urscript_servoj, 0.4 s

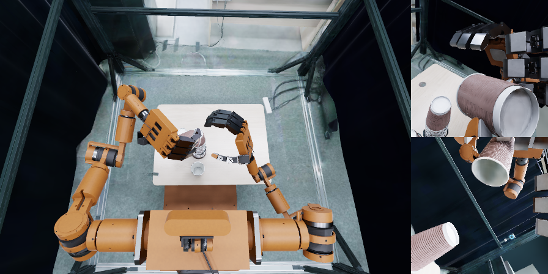R joints 105 -72 -120 -88 20 -45 50, 365 -66 500, -12 89 -44, -99 -14 0, 104, tips -129 -34 145, -211 -152 118, -189 -184 115, -163 -211 102. L joints -144 -88 -76 65 -123 -119 -77, 366 85 567, 46 -40 -79, -9 -91 41, 51, tips -131 57 131, -156 127 127, -119 142 128, -93 166 116. Camera 78 -10 1463, 32 -1 -95, 0 -100 2
servoj([1.8386, -1.2496, -2.1005, -1.5327, 0.3490, -0.7825, 0.8729]) # right
rq_move(22) # right
set_thumb([-0.129, -0.034, 0.145]) # right
set_index([-0.211, -0.152, 0.118]) # right
set_middle([-0.189, -0.184, 0.115]) # right
set_ring([-0.163, -0.211, 0.102]) # right
servoj([-2.5219, -1.5418, -1.3192, 1.1333, -2.1528, -2.0733, -1.3470]) # left
rq_move(147) # left
set_thumb([-0.131, 0.057, 0.131]) # left
set_index([-0.156, 0.127, 0.127]) # left
set_middle([-0.119, 0.142, 0.128]) # left
set_ring([-0.093, 0.166, 0.116]) # left

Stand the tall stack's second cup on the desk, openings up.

servoj([1.9473, -1.3068, -2.2523, -1.4793, 0.6606, -0.6744, 0.8676]) # right
rq_move(24) # right
set_index([-0.211, -0.152, 0.119]) # right
set_middle([-0.188, -0.184, 0.116]) # right
set_ring([-0.162, -0.210, 0.103]) # right
rq_move(150) # left
set_index([-0.157, 0.127, 0.127]) # left
set_middle([-0.118, 0.142, 0.128]) # left
set_ring([-0.093, 0.165, 0.116]) # left
